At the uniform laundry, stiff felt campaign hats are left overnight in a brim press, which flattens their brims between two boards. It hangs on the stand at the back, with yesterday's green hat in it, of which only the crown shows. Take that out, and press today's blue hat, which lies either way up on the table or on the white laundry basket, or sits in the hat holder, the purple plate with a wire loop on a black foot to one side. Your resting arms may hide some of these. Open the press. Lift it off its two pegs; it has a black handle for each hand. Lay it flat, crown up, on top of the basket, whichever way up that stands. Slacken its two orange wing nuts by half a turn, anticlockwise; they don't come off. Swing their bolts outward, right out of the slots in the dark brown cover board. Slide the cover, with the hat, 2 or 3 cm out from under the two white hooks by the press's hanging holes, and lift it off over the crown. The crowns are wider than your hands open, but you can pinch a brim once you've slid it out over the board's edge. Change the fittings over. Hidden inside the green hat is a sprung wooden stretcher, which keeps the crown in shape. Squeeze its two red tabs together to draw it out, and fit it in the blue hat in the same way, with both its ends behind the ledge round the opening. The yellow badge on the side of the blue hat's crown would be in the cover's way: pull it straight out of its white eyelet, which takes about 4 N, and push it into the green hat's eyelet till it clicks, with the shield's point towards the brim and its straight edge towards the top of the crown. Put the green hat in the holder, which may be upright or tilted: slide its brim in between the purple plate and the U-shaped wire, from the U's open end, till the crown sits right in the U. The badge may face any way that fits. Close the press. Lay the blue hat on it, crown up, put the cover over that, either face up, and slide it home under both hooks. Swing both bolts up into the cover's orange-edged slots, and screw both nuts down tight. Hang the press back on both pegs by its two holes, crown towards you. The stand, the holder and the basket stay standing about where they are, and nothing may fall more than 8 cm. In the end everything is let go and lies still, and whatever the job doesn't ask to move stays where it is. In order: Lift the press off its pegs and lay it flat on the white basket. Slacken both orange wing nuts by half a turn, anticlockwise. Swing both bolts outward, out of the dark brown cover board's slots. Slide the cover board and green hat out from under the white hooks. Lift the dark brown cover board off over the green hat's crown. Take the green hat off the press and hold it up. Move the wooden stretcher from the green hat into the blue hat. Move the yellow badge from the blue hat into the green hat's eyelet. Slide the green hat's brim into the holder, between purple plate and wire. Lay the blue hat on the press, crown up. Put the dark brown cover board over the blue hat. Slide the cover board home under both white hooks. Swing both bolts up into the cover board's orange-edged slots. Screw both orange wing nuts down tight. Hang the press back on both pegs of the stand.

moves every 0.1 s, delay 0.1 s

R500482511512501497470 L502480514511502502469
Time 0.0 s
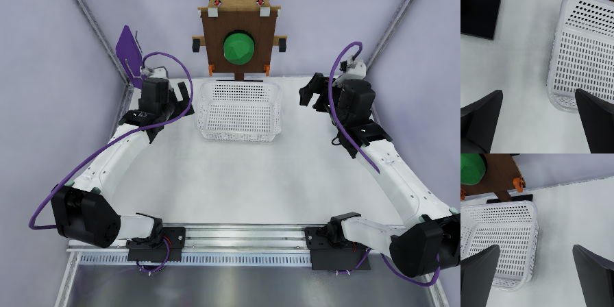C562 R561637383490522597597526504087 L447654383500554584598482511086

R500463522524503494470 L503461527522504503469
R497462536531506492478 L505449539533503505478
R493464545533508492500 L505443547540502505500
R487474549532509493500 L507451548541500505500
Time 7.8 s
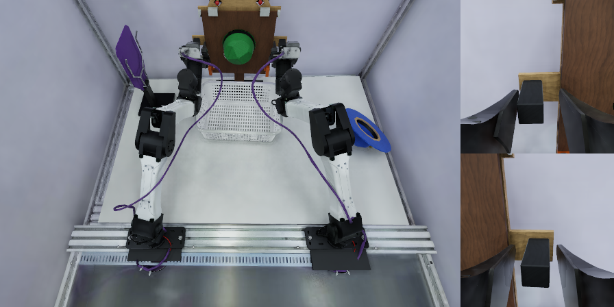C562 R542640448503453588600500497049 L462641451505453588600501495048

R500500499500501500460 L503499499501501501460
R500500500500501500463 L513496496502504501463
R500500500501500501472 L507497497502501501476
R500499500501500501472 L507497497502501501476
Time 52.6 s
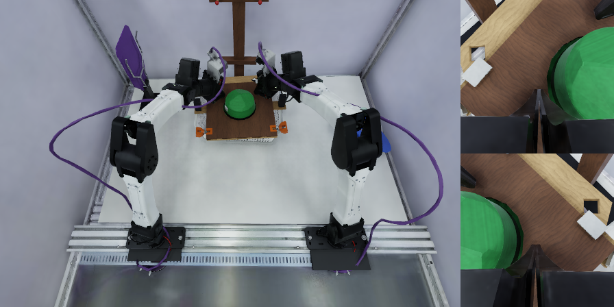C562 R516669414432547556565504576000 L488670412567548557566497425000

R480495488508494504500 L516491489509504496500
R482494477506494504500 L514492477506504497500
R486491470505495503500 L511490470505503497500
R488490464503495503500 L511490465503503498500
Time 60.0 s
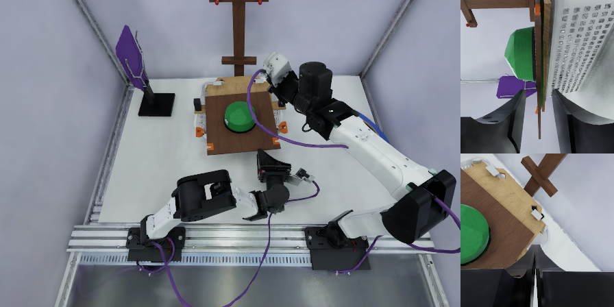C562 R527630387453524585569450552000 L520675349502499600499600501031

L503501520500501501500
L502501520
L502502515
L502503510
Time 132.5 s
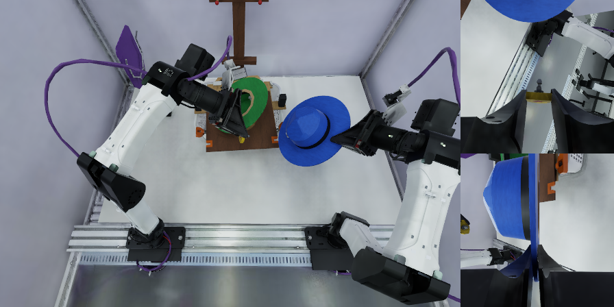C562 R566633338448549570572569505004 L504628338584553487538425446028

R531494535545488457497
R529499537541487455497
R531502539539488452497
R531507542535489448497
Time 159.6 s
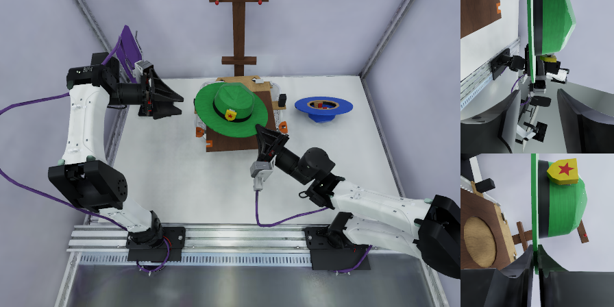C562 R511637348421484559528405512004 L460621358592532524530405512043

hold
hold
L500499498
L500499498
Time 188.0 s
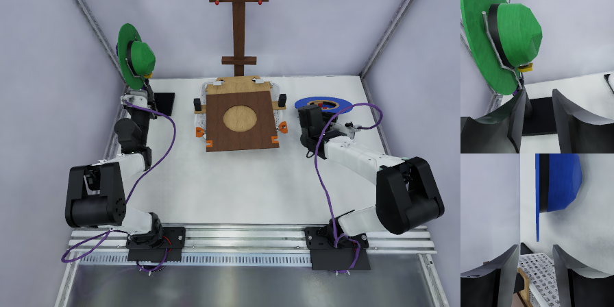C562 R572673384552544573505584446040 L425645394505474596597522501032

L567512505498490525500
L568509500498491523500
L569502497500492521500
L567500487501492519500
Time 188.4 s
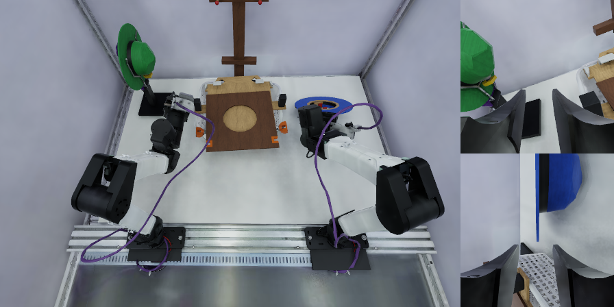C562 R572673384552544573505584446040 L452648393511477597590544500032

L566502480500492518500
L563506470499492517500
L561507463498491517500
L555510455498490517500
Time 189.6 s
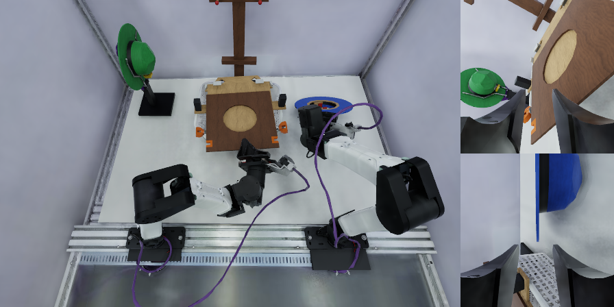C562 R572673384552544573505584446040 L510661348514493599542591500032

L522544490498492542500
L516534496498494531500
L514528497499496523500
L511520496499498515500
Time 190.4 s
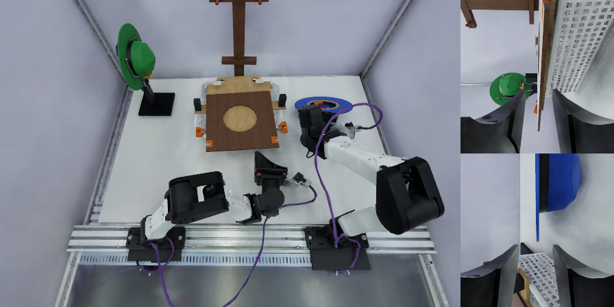C562 R572673384552544573505584446040 L517674345507500600503600500032

L505509498500500505500
L505508498500500504500
L502506499
L501502499
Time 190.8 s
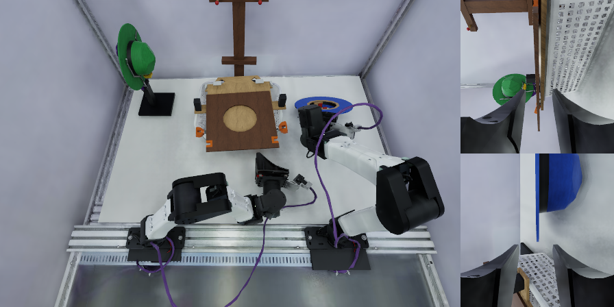C562 R572673384552544573505584446040 L519676345507500600498600500032

hold
hold
hold
hold
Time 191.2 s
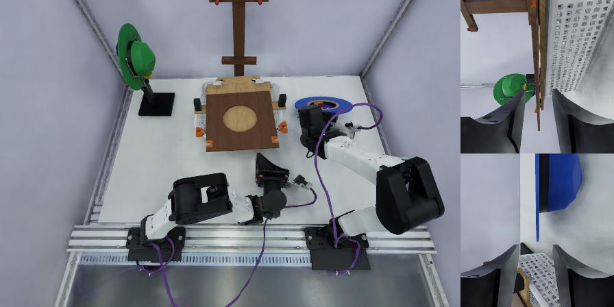C562 R572673384552544573505584446040 L519676344507500600498600500032

hold
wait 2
R504502506501500501494 L500499507
R507504512501500501494 L500498515499500501500
R510507516 L500497520
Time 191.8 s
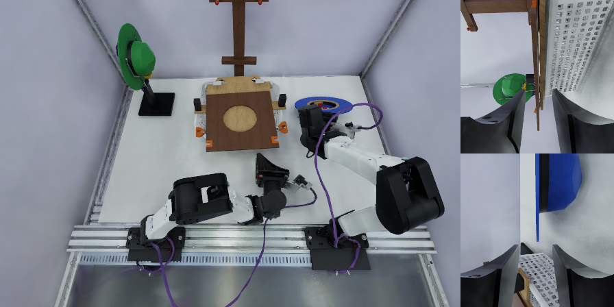C562 R572673384552544573504584446037 L519676344507500600498600500032

R511508518 L500497523499500500500
R508505518 L500498524
R506502518502498501500 L502499522
R505501518502498501500 L504499521
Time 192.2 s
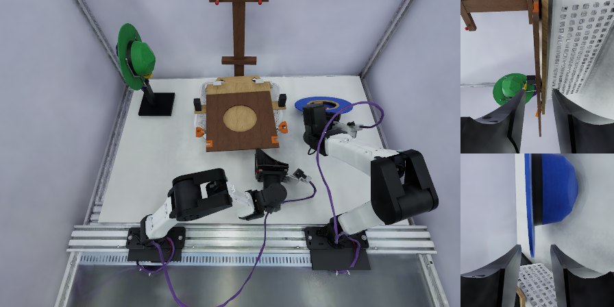C562 R577678388553546571503583444035 L518676350505500600498600500032

R505501519502498501500 L504501520
R506499519503498501500 L503502520499501500500
R506496519504498501500 L501504519
R503492517504498500500 L501504514
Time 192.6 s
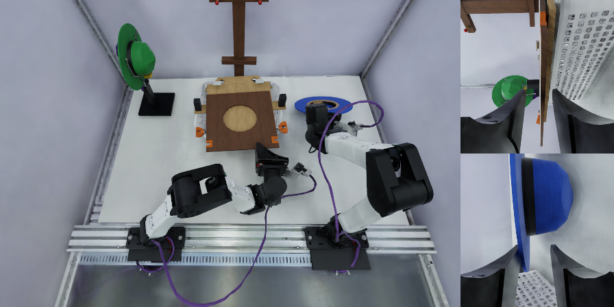C562 R579682390553547570503582443035 L519675354505500600499600500032

R499490514504498500500 L501504510
R497489512504498500500 L502504507
R497488511504498500500 L502503506
R497488510504498501500 L501503506
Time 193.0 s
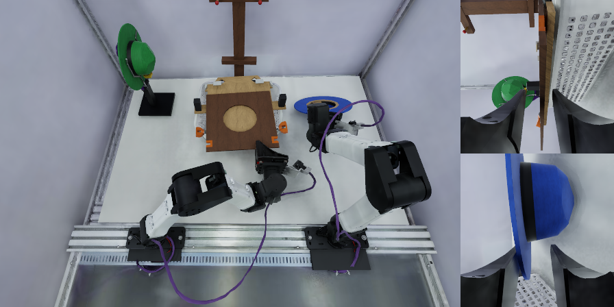C562 R581683391553547570503582443035 L519675356504500600498600500032

R497489510503499501500 L501503505
R498490509503499501500 L501503505
R499492506 L500502503
R500498502
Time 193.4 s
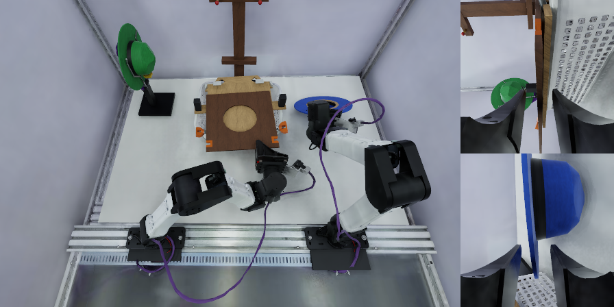C562 R580680394552546572503584445035 L519676357505501600498600499032

hold
hold
hold
R500500500500500500466 L499499500500500500468
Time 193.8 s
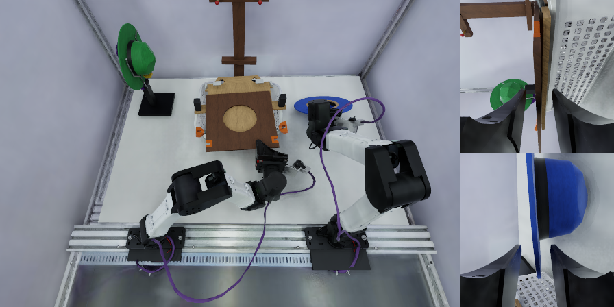C562 R580680394552545573503584446035 L519676357506501600499600499032

R500500499500500500466 L499499500500500500468
R500500499500500500478 L499499500500500500480
R500502499 L499499500
R500502498 L499499500
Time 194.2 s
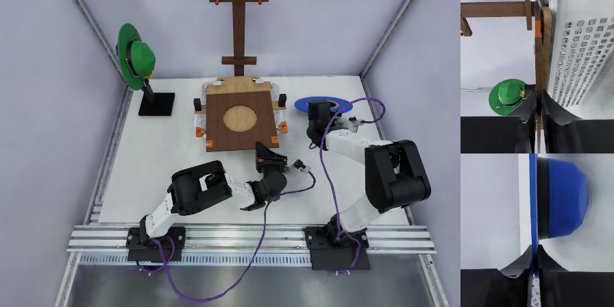C562 R580679394552545573503584446004 L519676357506501600500600499005

R500502498
R500502498
R500502498
R500502498
R500502498
R500502498
R500502499
R500502498
R500502499
R500502499
R500502499
R500502499
R500502498
R500502499
R500502499
R500502499
R500502499
R500502499
R500502499
R500502499
R500502499
R500502499
R500502499
R500502499
R500502499
R500502499
R501489498497499497497
R501477496495498495497
R504466499493493482497 L500501499500499501496
R507457504493489470497 L500502500
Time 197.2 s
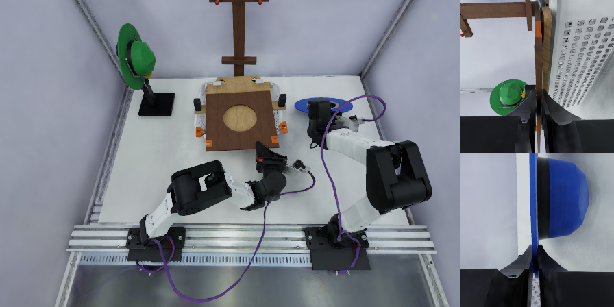C562 R580679393551547572506582443004 L519676357506501600499600499005

R505450504491487459497 L500492500499500503496
R503443503490487453497 L501481500499500505496
R495428496488489449497 L502458500499501505496
R486414491488491449497 L503438500499502502496
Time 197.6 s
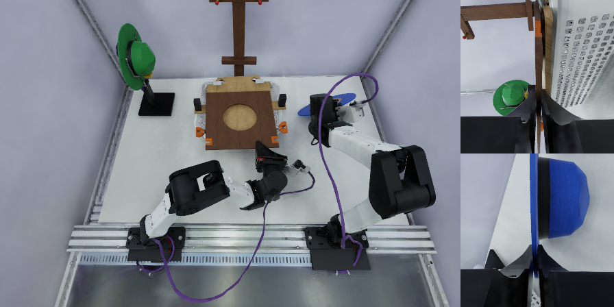C562 R580674392553543573541563434004 L519674357506503600494600497005

R477397486490491451497 L493421502500506498496
R474386483493492453497 L484411505501510494496
R478389480495492455497 L473414505500517493496
R482396480495493456497 L464427504499523496496
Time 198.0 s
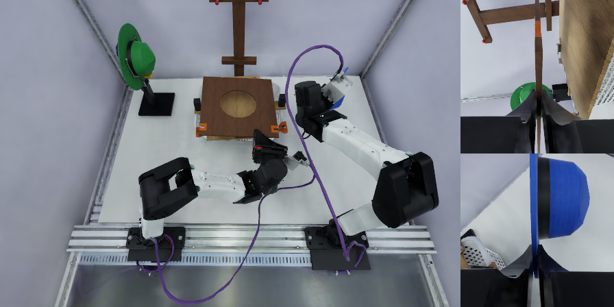C562 R569653389554530579575525439004 L515653358511504599491600497005

R492417486497495462497 L461442500497529499496
R499432492499498468497 L462449498496534500496
R505447496502500477497 L464452495496536499496
R506453498506502484497 L466454493495536498496
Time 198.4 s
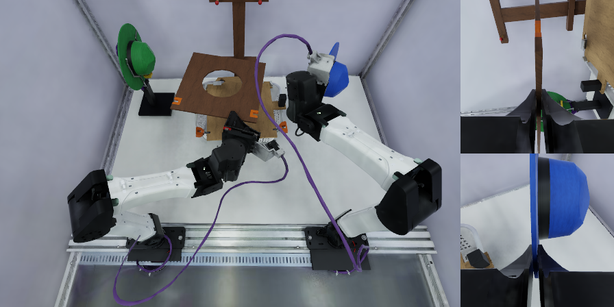C562 R564638386553519583585486449004 L495633359531507595492600496005

R492462491506499486497 L469452492497533497496
R479470484504496485497 L472450492498530496496
R458486477500490478497 L479445495500524495496
R445497473498486473497 L482434497504520493496
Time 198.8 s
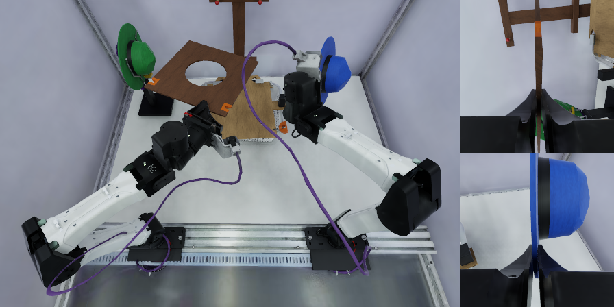C562 R561635384550514586583464458004 L477622360551513585491599490005

R439505474498484468497 L489432497508515491496
R437507478498485466497 L492436498511511490496
R442505482499487463497 L500446497511508491496
R446505483498488461497 L505452498512506492496
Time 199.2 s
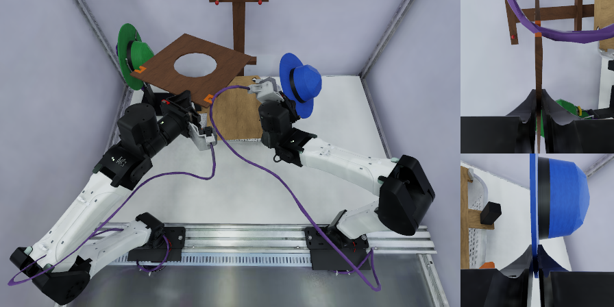C562 R541643377532510594570431484004 L468614360558515580492599488005

R451498482499489461497 L507454499512504492496
R453490481501489462497 L506453500513503492496
R448492480503488466497 L505452500514503491496
R443499479503487468497 L505451501514502491496
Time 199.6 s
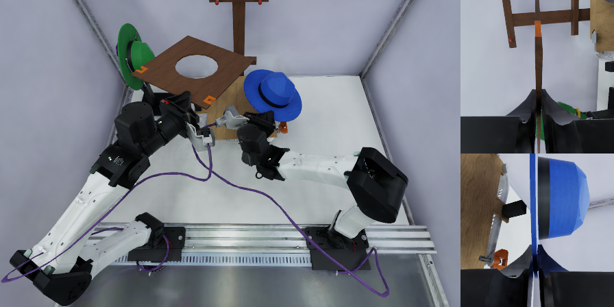C562 R523649372517507598532405501004 L468614360560516579492599486005

R440512478504488476497 L505451501514502491496
R440521478505488484497 L504451501514502491496
R454524483506492495497 L504453501514502491496
R468523488507495504497 L504462501512502492496
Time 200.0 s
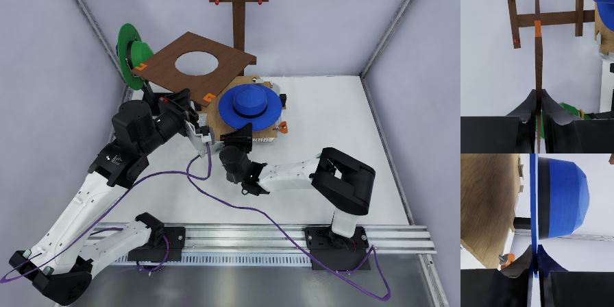C562 R506661366502507600495400507004 L469610360561513578493599489005

R484514494507499510497 L503472502510501494496
R493508497506501512497 L502481502507500495496
R496498496505501513497 L501486502505500497496
R498491496505501513497 L500489501504499497496
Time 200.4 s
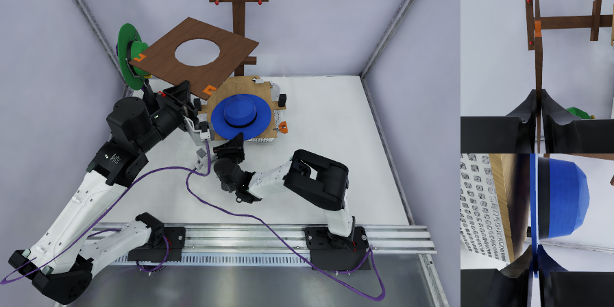C562 R500671364499507600489401507004 L470605360562505578497600495005

R498488496505501512497 L499492500503499498496
R498488496505501512497 L499496500
R498489496505501512497
R498490496504501511497 L499502500
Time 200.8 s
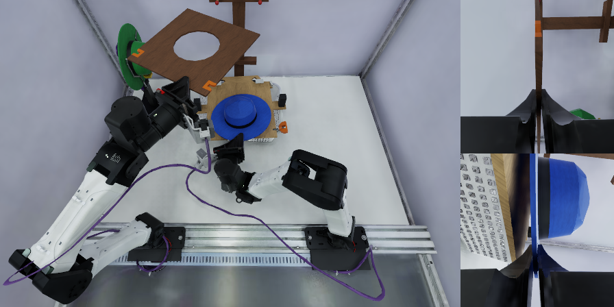C562 R500671364499506600490401506004 L470602360562501578499600499005

R498490496504501510497 L499503500
R499492496503501508497 L499503500
R500494498503502507497 L499503500
R501496499502502505497 L499503500
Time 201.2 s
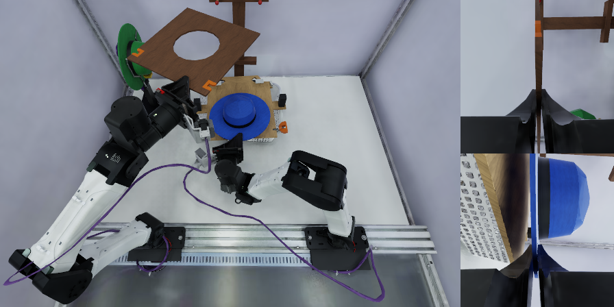C562 R499669363498504600495400504004 L470601360562501578500600499005

R501498500501501503497 L499503500
L499503500
L499503500
L500503499
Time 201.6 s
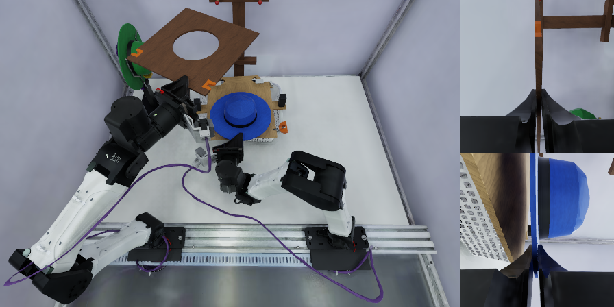C562 R500668363499502600499400502004 L470601360562501579500600499005

L500503499
L500503499
L500503499
L500502499
L500502500
hold
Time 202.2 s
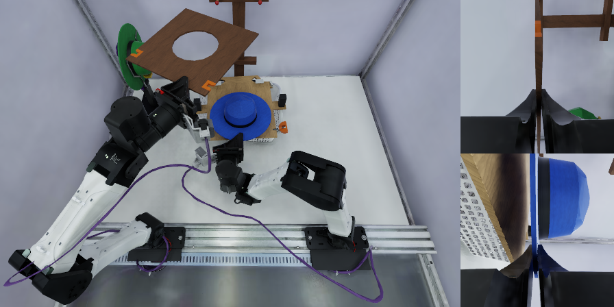C562 R500668363499502600499400502004 L469602360561501579499600499005

hold
hold
hold
hold
hold
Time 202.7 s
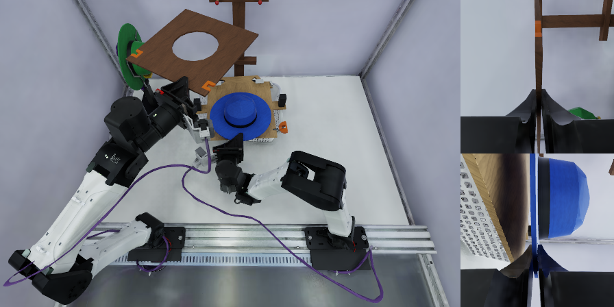C562 R500669363499502600499400502004 L469602360561501579499600499005

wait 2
R501506501501501501497
R501514501501501502497
R501519501
R502524501
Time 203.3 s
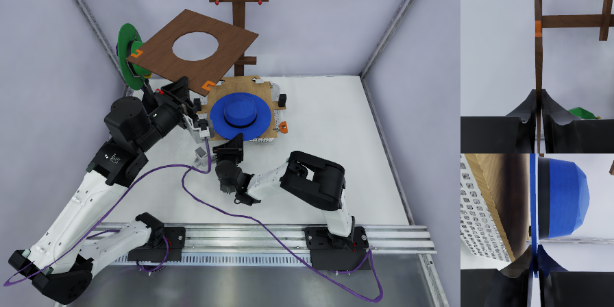C562 R500670363499502600499400502004 L469602360561501579499600499005

R502521501500500500497
R503518501
R504512501
R504510500
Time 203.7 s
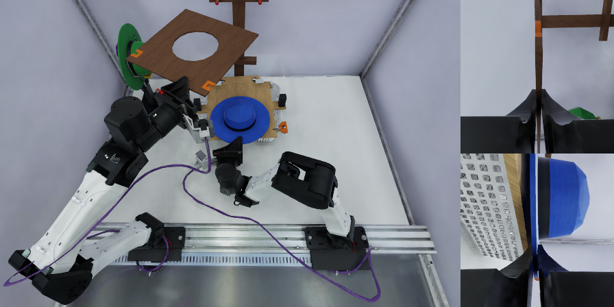C562 R499675363499502600499400502004 L469602360561501579499600499005

R504508500
R505508500
R505508500
R505508500
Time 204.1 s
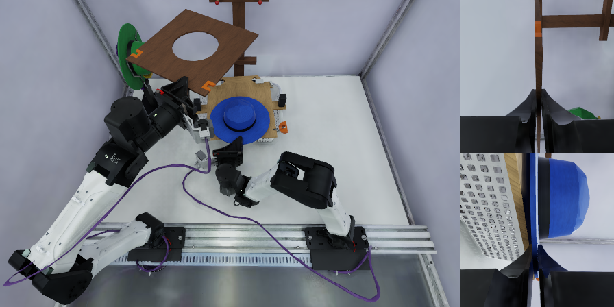C562 R499675363499502600500400502004 L469602360561501579499600499005

R504508501
R503506501
R502506501
R502506500499501497497
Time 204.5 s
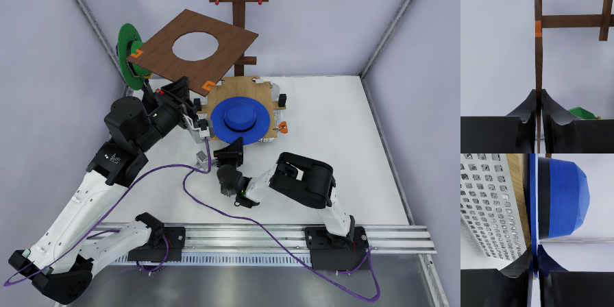C562 R500676363499501600501400501004 L469602360561501579499600499005

R501505500499500497497
R501504500
R501504500
R501504500
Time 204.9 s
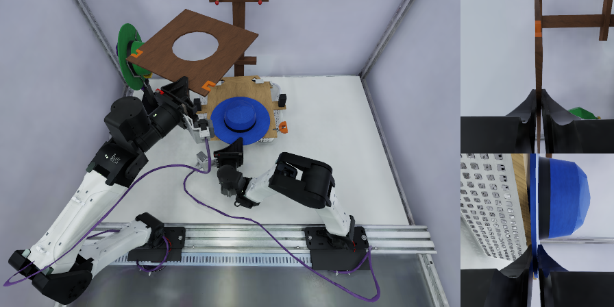C562 R500676363499501600500400501004 L469602360561501579499600499005

R501503500
R500503500
R500503499
R500503499
R500502500
R501502500
R500502500
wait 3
R500501500499500499533
R500501500499500499533
R500500500500500500528
R499493501502500504500
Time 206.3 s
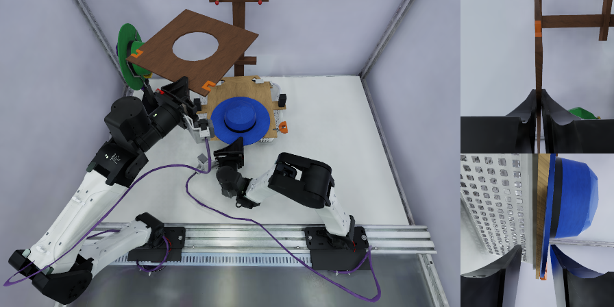C562 R500679363499504600494400504035 L469602360561502579499600499005

R498488501503500506500
R498488501503500506500
R498488501503500506500
R499489501502501505500
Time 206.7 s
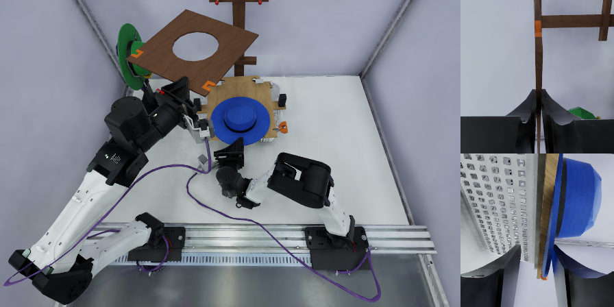C562 R500680363499504600495400504036 L469602360561502579499600499005

R500491501502501504500
R501495488500502503500
R503498475500503503500
R510504459496503507500
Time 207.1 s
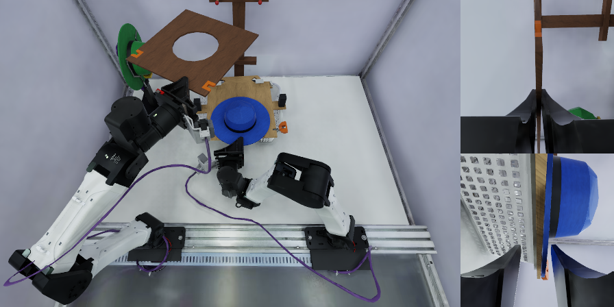C562 R501679362499503600498400503036 L469602360561502579499600499005

R515510446493502511500
R533502457484502522500
R549496474477503531500
R563490494469505532500
